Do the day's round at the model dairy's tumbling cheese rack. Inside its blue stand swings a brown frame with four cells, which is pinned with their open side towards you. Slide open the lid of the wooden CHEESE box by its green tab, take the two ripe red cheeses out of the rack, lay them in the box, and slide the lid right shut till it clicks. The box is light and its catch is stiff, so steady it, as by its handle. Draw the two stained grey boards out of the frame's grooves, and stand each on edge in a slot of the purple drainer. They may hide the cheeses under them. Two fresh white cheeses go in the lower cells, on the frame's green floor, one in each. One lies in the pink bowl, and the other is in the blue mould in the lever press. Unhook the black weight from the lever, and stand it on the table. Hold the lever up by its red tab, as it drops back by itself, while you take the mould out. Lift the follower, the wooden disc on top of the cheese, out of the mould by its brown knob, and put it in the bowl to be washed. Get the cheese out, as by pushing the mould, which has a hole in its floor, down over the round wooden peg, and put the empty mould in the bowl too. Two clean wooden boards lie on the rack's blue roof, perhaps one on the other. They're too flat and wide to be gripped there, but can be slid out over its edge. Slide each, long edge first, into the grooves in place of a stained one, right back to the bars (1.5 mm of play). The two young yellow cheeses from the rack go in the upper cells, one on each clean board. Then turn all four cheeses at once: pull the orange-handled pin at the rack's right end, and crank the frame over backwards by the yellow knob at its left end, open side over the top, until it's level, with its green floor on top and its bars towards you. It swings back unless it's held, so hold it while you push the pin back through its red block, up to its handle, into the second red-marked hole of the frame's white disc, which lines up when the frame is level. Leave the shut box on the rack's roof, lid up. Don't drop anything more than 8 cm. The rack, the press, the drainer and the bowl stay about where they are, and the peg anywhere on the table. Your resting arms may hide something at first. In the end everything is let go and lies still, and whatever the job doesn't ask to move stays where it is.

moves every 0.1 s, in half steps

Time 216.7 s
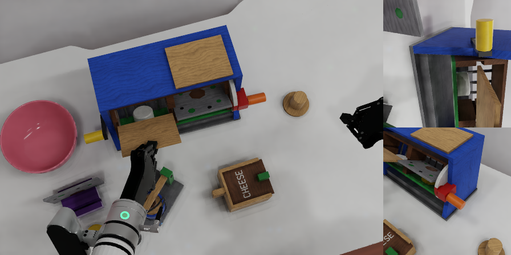C573 R567695316444574536553500585000e638591264 L484700306519549585486415552005e426632216

L497496503
L497498501
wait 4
L499500502
L501502504501500498496
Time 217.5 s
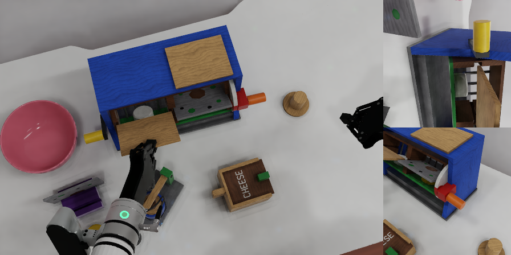C573 R567695316444574536553500585000e638591264 L483700307519548586486415551005e427632216

L500504506
L500506508
L500506508
L499504510
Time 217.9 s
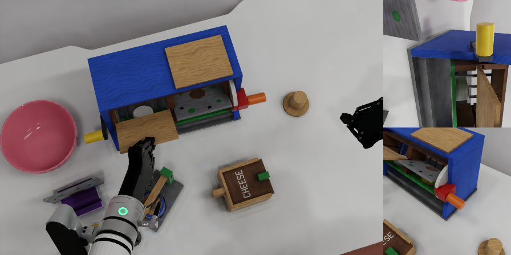C573 R567695316444574536553500585000e638591264 L483701308519548586485415551005e427632216

L501506511
L500506513
L499504510
L499504510
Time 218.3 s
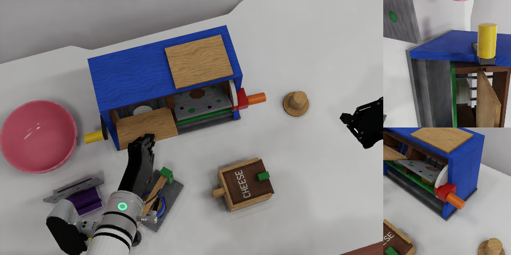C573 R567695316444574536553500585000e638591264 L482702310519548586485415551005e428633217

L498506512
L498508514
L498508514
L498506512
